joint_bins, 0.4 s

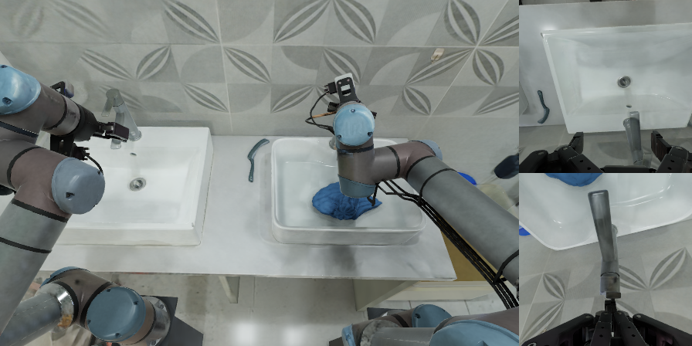R joints 106 -96 116 -160 -116 21, 544 -205 377, 78 -23 -58, 29 96 0, 0. L joints 72 -126 112 -102 -80 -15, 375 439 409, 47 2 -88, 0 100 3, 87. Camera -95 28 970, 56 3 -83, 5 -100 0

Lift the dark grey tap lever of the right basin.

130 127 134 124 126 130 0 128 128 128 128 128 128 255
